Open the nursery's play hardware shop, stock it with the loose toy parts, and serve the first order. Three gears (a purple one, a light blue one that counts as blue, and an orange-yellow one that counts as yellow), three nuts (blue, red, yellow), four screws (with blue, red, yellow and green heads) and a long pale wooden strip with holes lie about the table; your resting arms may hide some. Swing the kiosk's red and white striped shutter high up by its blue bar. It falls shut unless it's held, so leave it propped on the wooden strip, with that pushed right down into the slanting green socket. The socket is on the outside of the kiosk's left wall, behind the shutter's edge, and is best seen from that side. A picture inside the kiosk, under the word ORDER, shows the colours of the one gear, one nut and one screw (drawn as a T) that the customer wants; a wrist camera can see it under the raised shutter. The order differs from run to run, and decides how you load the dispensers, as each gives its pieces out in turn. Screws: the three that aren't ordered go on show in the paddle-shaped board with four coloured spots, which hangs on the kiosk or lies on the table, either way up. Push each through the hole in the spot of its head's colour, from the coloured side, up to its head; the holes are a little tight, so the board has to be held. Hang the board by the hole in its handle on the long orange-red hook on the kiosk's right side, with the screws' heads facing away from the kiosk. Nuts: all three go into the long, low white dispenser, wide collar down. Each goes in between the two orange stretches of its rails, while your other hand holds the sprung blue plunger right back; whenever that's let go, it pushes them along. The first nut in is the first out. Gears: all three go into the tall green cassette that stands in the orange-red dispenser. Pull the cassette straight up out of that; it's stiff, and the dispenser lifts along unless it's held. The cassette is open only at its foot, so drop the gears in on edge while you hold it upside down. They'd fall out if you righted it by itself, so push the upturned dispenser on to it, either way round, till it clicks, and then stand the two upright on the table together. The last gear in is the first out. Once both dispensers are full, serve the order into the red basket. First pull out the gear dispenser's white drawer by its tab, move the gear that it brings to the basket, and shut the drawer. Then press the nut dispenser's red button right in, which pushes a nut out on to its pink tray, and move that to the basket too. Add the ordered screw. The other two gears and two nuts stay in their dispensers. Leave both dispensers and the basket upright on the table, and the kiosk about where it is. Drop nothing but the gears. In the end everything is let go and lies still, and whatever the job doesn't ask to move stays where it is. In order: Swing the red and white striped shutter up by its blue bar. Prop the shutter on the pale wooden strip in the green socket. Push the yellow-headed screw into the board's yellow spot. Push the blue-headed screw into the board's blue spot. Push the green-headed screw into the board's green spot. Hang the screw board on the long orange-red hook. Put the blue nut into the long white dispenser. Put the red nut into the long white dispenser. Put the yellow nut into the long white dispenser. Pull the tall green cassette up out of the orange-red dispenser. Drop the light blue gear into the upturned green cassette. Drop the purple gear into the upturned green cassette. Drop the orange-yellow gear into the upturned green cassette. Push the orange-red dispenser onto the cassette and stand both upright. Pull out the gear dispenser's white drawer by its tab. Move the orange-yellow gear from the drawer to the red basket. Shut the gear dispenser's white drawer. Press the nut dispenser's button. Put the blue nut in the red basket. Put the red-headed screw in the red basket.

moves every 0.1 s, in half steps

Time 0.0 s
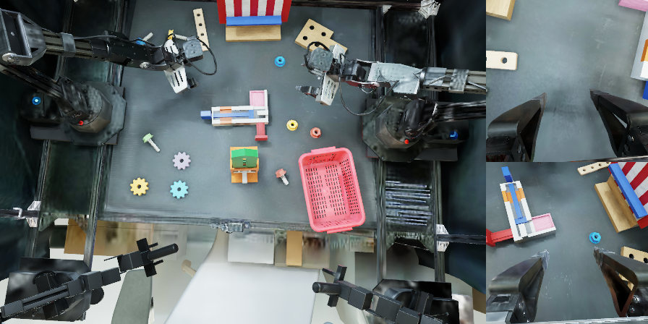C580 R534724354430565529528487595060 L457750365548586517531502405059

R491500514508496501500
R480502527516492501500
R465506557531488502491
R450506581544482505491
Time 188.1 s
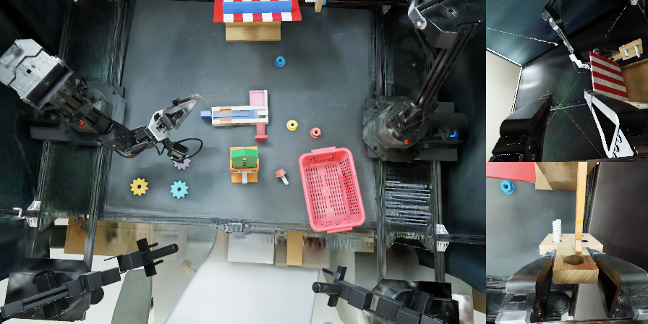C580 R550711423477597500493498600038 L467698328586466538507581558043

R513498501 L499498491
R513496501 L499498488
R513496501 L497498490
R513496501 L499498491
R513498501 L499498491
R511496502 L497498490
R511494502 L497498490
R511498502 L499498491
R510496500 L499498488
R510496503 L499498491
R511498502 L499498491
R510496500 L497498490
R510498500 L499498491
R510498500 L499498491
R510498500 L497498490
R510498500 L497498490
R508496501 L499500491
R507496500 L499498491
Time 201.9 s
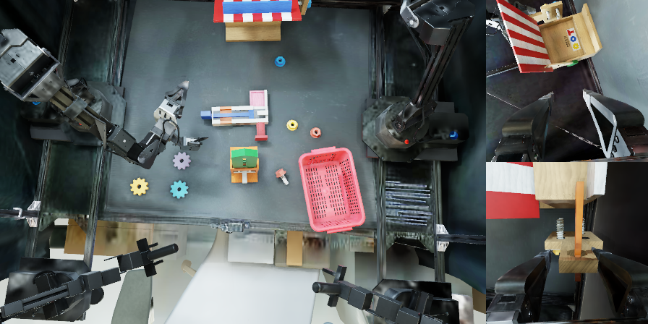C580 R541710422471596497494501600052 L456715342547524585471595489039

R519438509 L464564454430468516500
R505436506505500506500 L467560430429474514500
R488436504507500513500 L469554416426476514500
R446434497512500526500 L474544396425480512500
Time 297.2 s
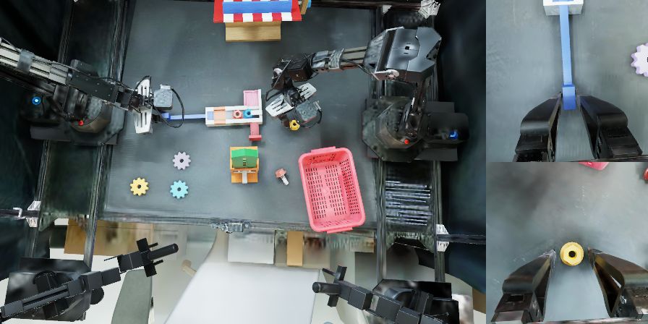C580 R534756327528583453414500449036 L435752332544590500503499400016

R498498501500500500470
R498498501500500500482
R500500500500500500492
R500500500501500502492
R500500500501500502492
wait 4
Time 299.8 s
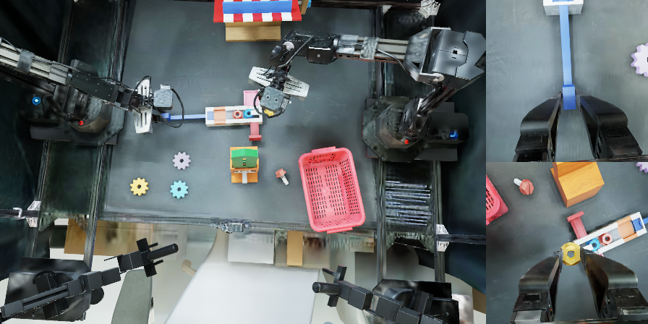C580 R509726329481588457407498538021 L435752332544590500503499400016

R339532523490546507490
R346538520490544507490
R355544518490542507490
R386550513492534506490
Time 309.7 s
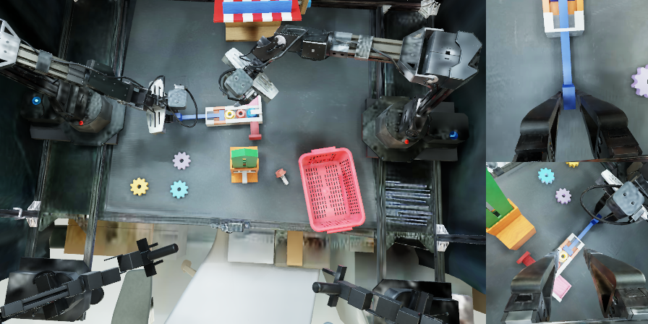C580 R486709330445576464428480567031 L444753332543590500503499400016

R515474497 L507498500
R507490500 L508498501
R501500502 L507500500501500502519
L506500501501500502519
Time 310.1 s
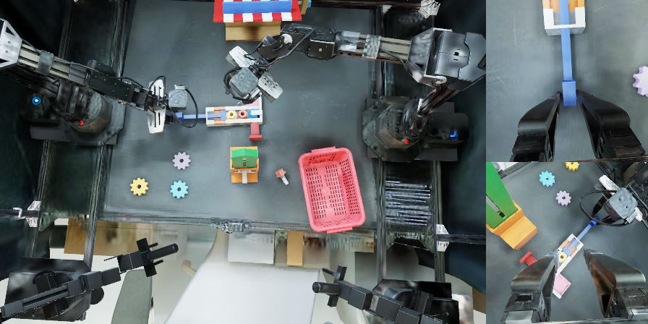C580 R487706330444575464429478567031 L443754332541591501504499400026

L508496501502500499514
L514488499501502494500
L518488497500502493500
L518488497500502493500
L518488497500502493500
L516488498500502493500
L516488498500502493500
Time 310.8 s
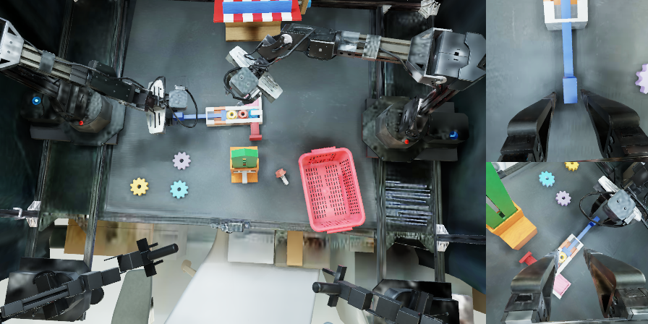C580 R487706330444575464429478567031 L442754332539592501505499400033

L516488498501502494500
L519486499501502494500
L517486500501502494500
L519486499501502492500
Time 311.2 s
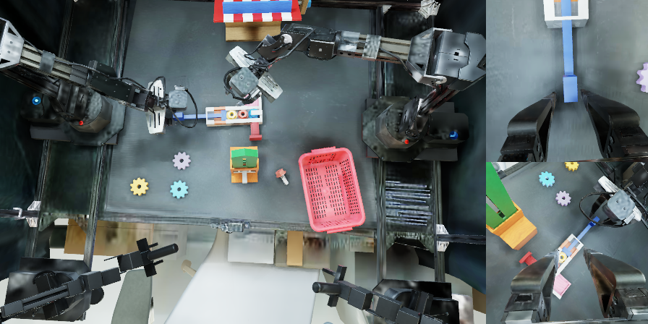C580 R487706330444575464429478567031 L442755332539592501505500400033

L520478498501502492500
L520472498501502492500
L520456498500502493500
L526440498500504490500
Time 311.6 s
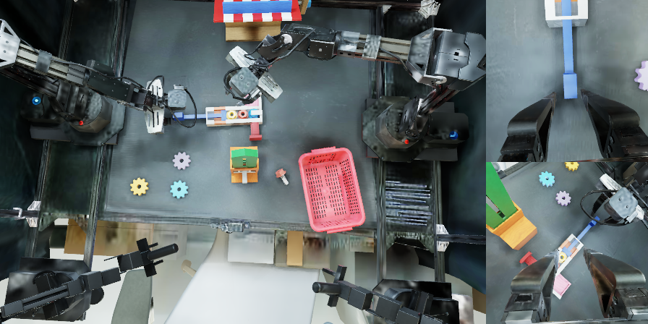C580 R487706330444575464429478567031 L441753333538593502505500400033

L525432497500502490500
L526428498500502490500
L523438498500502490500
L523450498499502491500
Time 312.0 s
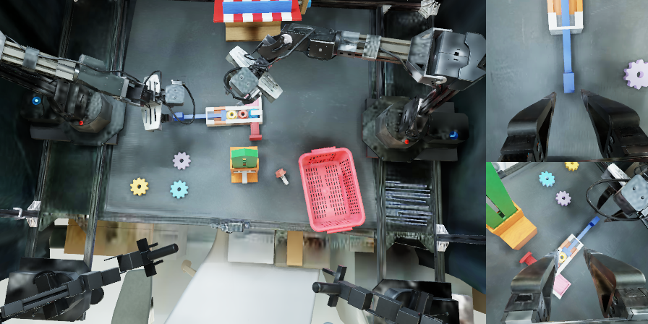C580 R487706330444575464429478567031 L441745332538592501504500400033

L523462498500502490500
L524470500500502490500
L524474500500502490500
L524476500500502490500
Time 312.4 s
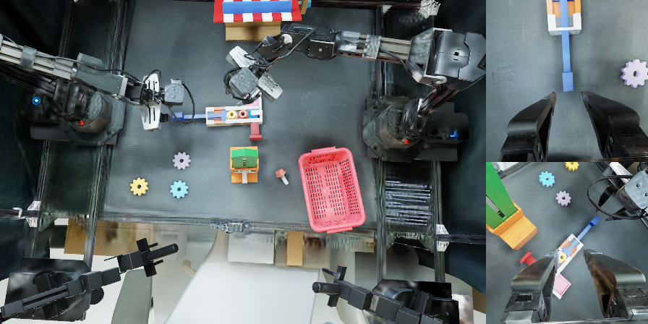C580 R487706330444575464429478567031 L441743332538593501504499400033

L526478501500502490500
L526478501500502490500
L526476501500502490500
L526476501502502489500
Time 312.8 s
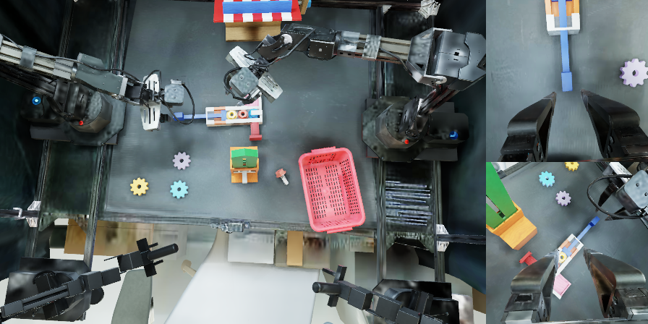C580 R487706330444575464429478567031 L441743332538593500503499400033

L524478502502500489500
L526478501500500490500
L526478501500502490500
L526478501500502490500
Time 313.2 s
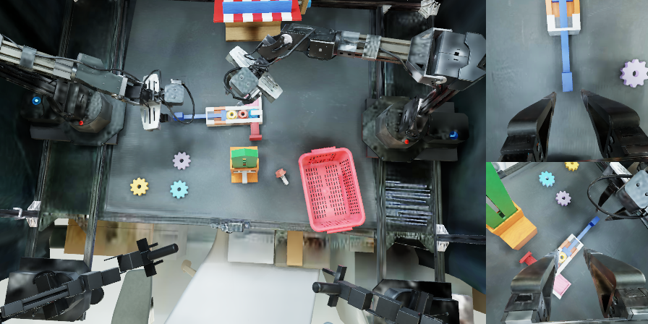C580 R487706330444575464429478567031 L441743332538592501504499400033

L524478502500502490500
L523478501500500490500
L524478502500500490500
L524478502501500492500
L524478502503500490500
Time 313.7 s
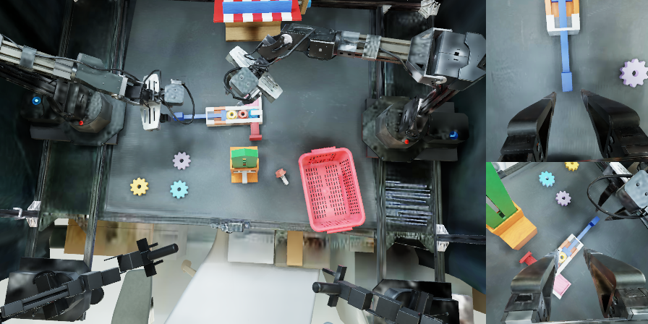C580 R487706330444575464429478567031 L441743332538593501504499400033

L524478502502500489500
L523480501500502490500
L524480500500502490500
L523478501501502492500
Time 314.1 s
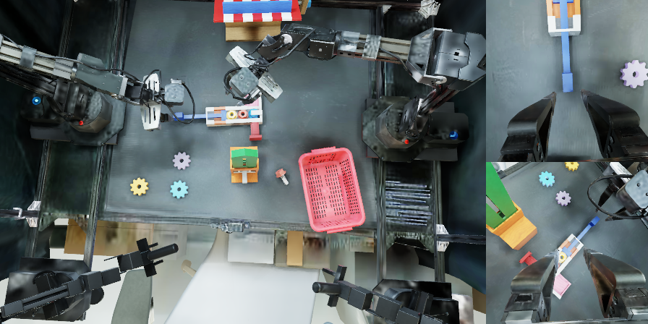C580 R487706330444575464429478567031 L441743332538592501504499400033

L521480502501502492500
L522480499501502492500
L524478500500502490500
L523480501501502492500
L523478501500502490500
L523480501500502490500
L523480501500502490500
L524478502500500490500
L524480502501502492500
R499490486504500499500 L535478487498506487500
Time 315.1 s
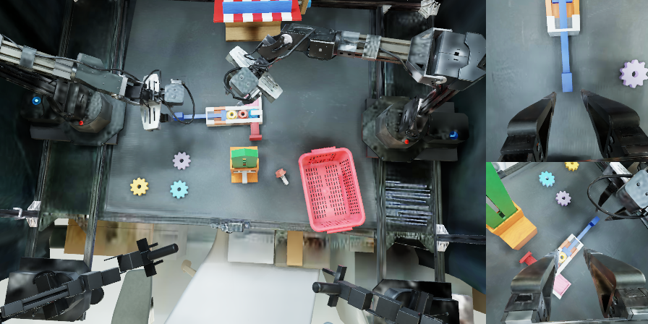C580 R487706330444575464429478567031 L441743332538592500504499400033

R500478473510500500500 L546476472494510482500
R501446440522500506500 L571470434489518471500
R499416417531498515500 L590466405483526463500
R500388398533498525500 L603456376478532452506
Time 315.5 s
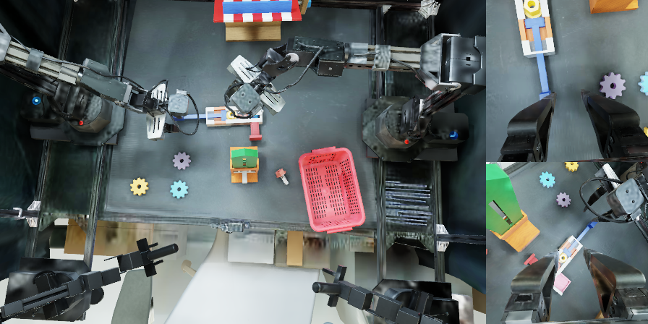C580 R488699321442578475431469565031 L450742320549587489492492401034

R504370396532498531500 L606448364474530447506
R508382395521498536500 L606440354474526440506
R511402396511496536500 L600434351476522436500
R514452386495490531500 L589430361481516432500
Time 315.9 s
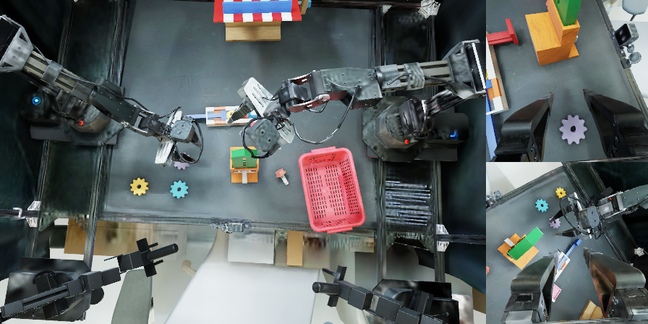C580 R489681302428567482438450560031 L464737296569566469472484405040

R509488424493490517500 L561444411489504451500
R511514416486488515500 L558440416490498448500
R520542402475488513500 L554440428495488439505
R532564370463484514500 L548436423503484429505
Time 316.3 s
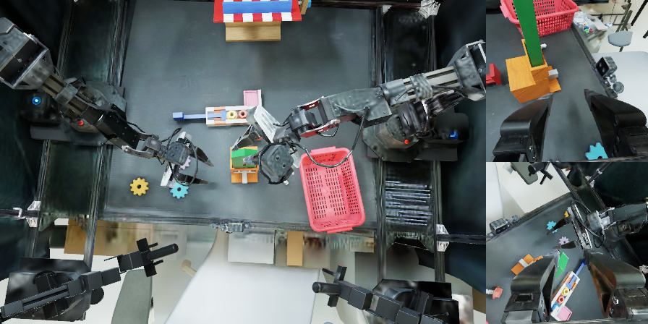C580 R492685286424558470438451561031 L472733283585542469470492405043

R552580374458490513500 L540458466505470432500
R561586394455500513500 L540480511503458436500
R573596437459514512505 L544500550499454444500
R580606471465524510505 L540510562492460451500
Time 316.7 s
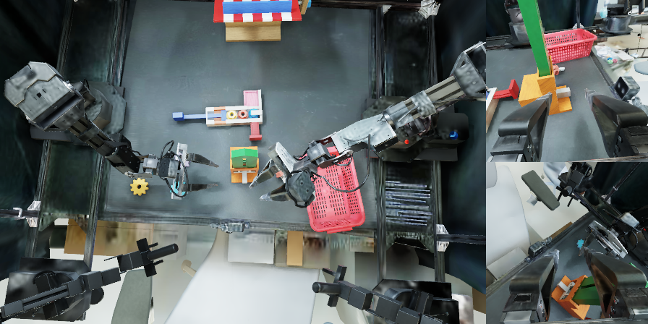C580 R503702269420543458442463572034 L477736285599514492491503400045

R576602519475536510500 L538506552491472464500
R570600556484544509500 L537496537493482473500
R540582582485552513500 L531484519494492482500
R515566595484554519500 L525478507496496488500
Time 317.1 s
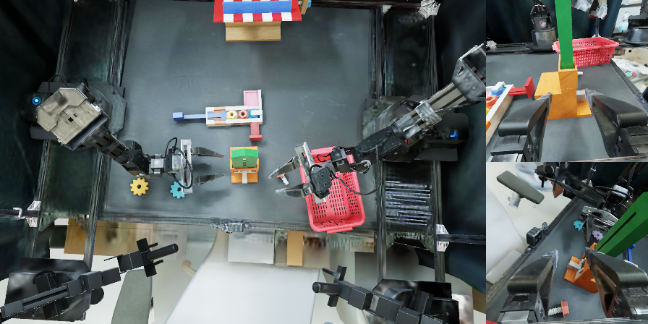C580 R513717279408532477467470590035 L481740292600503502502502400045

R489544587471550528500 L518476497496500491500
R475528578463542537500 L515472494496500491500
R474514553462526540500 L512472496496500491500
R477508539465516537500 L512474496496500491500
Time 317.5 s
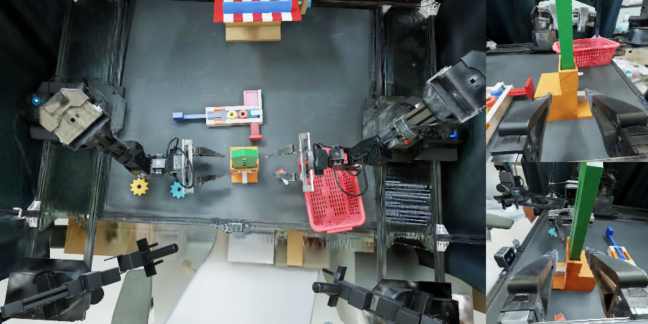C580 R509722291400509496495491599035 L482740292600503502502502400045

R479504522476506528500 L512472496496500491500
R483506510486500518500 L512472496496500491500
R482504503494498509500 L510470497496500491500
R483502497 L509472496496500491500
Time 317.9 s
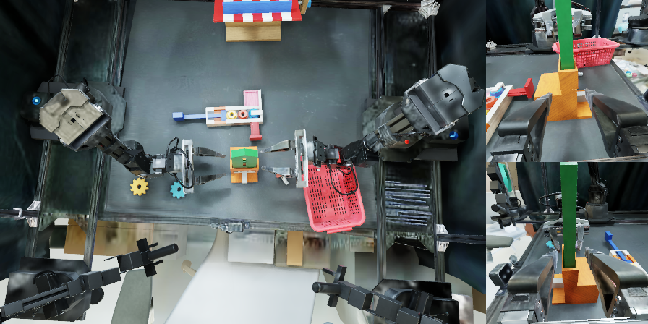C580 R506722294400498498498500600035 L482740292600503501501503400045

R489500495 L510472497496500491500
R495502496 L510474497496500491500
R498502497 L512474496496500491500
R498502497 L509474496497500492500
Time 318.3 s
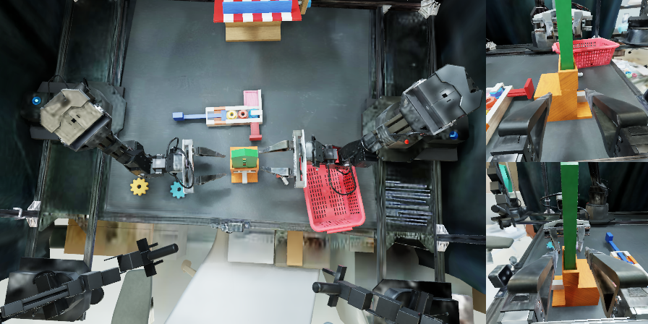C580 R506722294400498498498500600035 L482740292600502501501502400045

R498502497 L509472496497500492500
R498502497 L509474496495500494500
R498502497 L509472496494500492500
R498502497 L510472497496498491500
R498502497 L511470495496500491500
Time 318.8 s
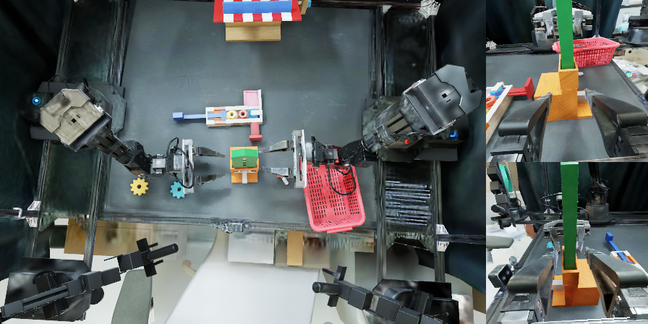C580 R506722294400498498498500600035 L482740292600503502501502400045

R498502497 L511472495496500491500
R498502497 L511470495496500491500
R498500497 L510472497496500491500
R498502497 L509472496496500491500
R492500496 L519466496497500492500
R486502495 L527462493497500492500
R475504496 L543456494496500491500
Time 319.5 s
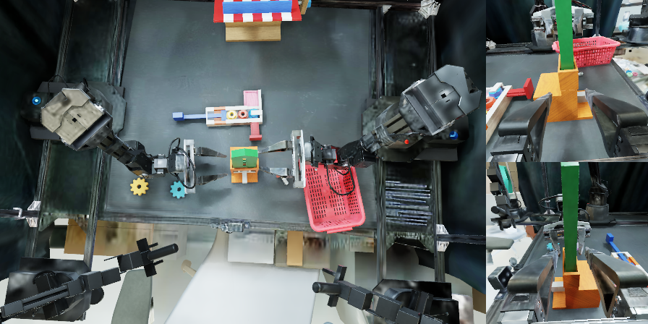C580 R504722293400497498498500600035 L483740292600504501501503400045

R466504495 L554446493495500489500
R459504495 L561446495495500489500
R454504494 L564448493495500489500
R455504496 L559454497495500489500
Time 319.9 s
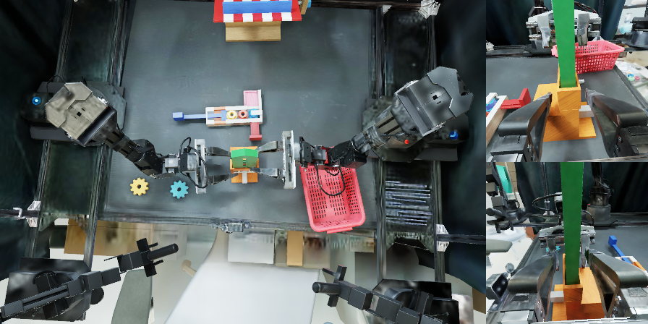C580 R498722293400498498498501600035 L492738292600503502502502400045

R459502495 L556456496496500491500
R468502496 L545462497497500492500
R476500495 L536466499499500491500
R486502495 L525468497497500490500
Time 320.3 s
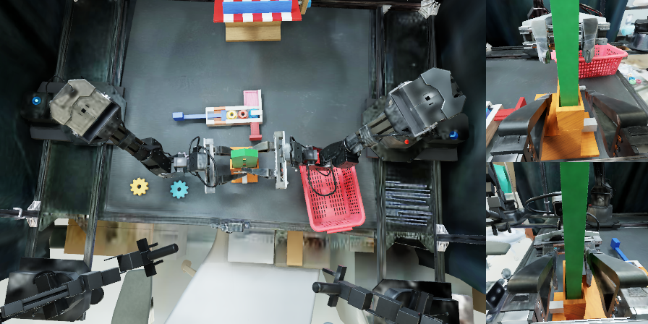C580 R493723293400498498498501600035 L497737292600503502502501400045

R492502496 L518468497497500490500
R495500496 L514466495497500490500
R496500498 L513464498497500490500
R497500500 L513466498499500491471
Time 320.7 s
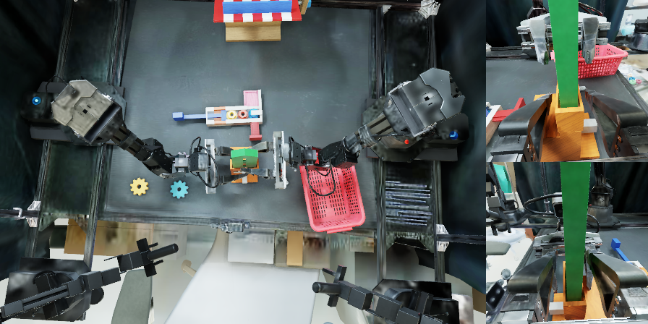C580 R493723293400498498498501600035 L498738292600503502502501400039

R500500500 L513464498497500490471
R499500498502498499473 L513464498497500490482
R499498498502498499473 L512466499497500490489
R499496498503500500485 L513466498497500490489
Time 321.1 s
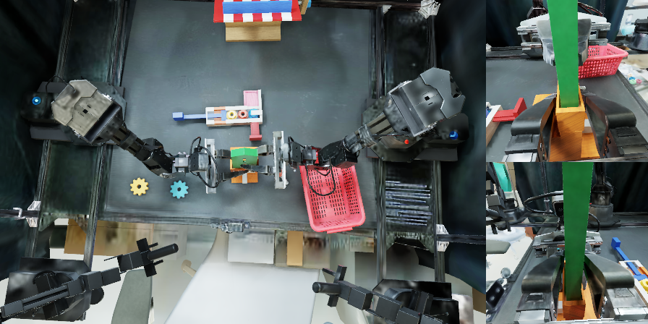C580 R492723293400499498498501600017 L498738292600503502502501400028

R498496501501500502492 L513464498497500490489
R500496500501500502492 L513464498497500490490
R499498498501498502492 L512464499496500491490
R499496498 L512464499496500491490
L512464496497500490490
L512464496497500490490
L512464499497500490490
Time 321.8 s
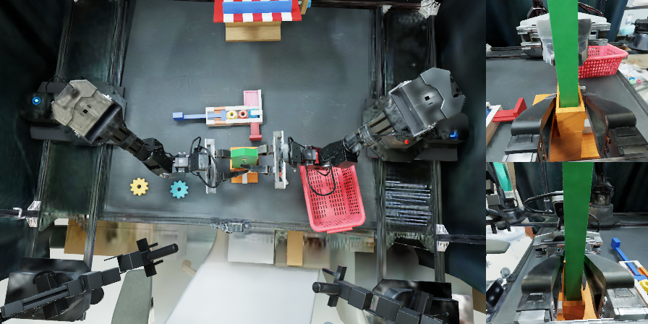C580 R492723293400499497497500600017 L498738292600503502502501400028

L512464496497500490490
L512464496496500491490
R500494500 L512466499496500491490
R500490500 L512466496497500490490
R500482500 L512468496497500490490
R500474500 L512468496497500490490
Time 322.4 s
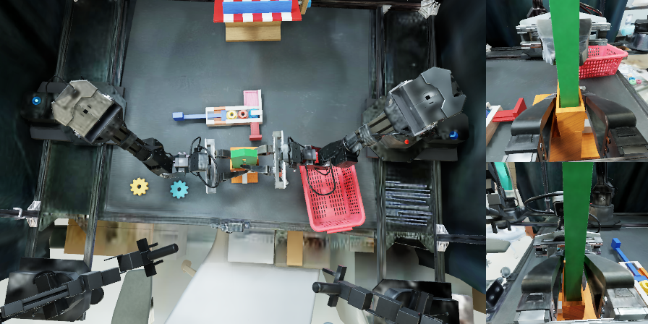C580 R492723293400499497497499600017 L498737292600503502502501400028

R500464500 L513470498497500490490
R501454502 L510474497497500492490
R501448502 L510478497498500494490
R500454500 L510474497497500492490
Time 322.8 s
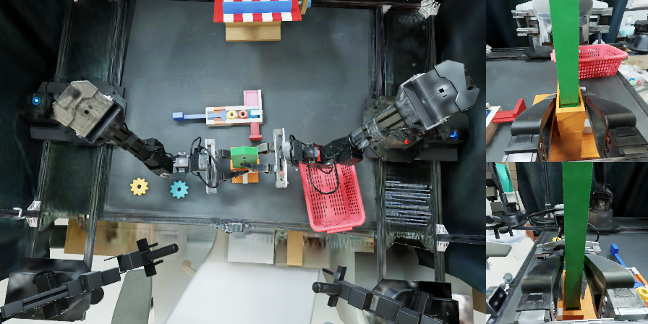C580 R493717293400498497497499600017 L498738292600502502502501400028

R500462500 L510474497497500492490
R497464500 L509476496497500492490
R497462500 L510472497497500492490
R497460500 L510474497497500492490
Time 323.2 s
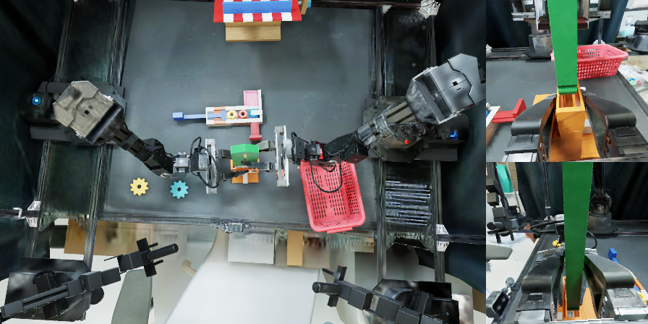C580 R493711293400499497497499600017 L498738292600502502502501400028

R496462498 L509476496498500494490
R496464498 L509472496497500492490
R498472497 L510472497497500492490
R498478497 L510470497497500492490
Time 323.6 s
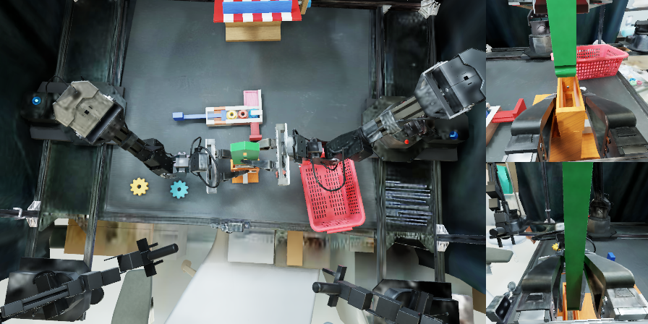C580 R493707293400499497497499600017 L498738292600502502502501400028

R498486497 L509470496497500492490
R496490495 L510466497497500492490
R498492497 L509466496497500492490
R496492495 L509464496497500492490
R496490495 L510462497497500492490
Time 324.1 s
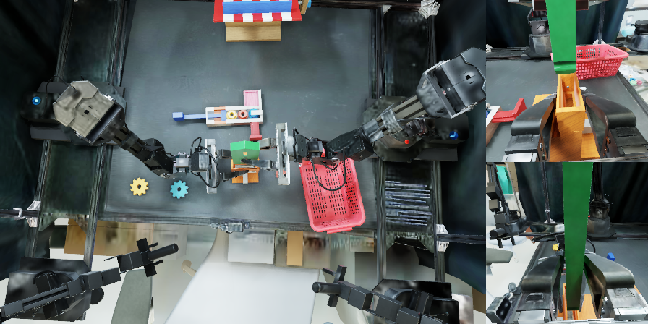C580 R493706293400499497497499600017 L498738292600503502502501400028

R496490495 L510464497499500491490
R496490495 L509462496499500491490
R498492497 L509464496499500491490
R498492497 L509466496497500492490
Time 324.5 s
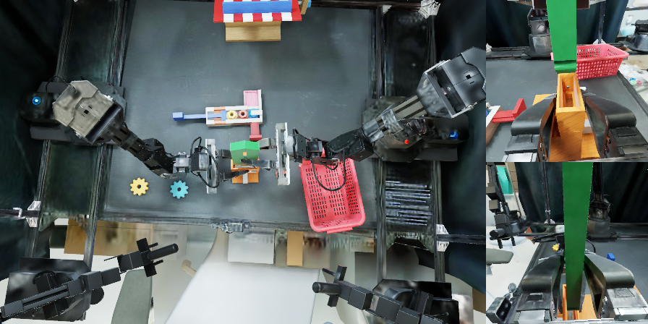C580 R493706293400499497497499600017 L498738292600503502502501400028

R498494497 L509464496497500492490
R498494497 L510466497499500491490
R498496497 L509464496499500491490
R498494497 L509462496499500491490
R498494497 L509464496499500491490
R498496497 L509464496499500491490
R498496497 L510464497499500491490
R498496497 L510464497499500491490
R498496497 L509464496499500491490
R498496497 L510466497497500492490
R498496497 L509464496499500491490
R498496497 L510464497499500491490
R498496497 L509464496499500491490
R498496497 L510464497499500491490
R498492497 L510466497497500492519
R498488497 L509464496499500491519
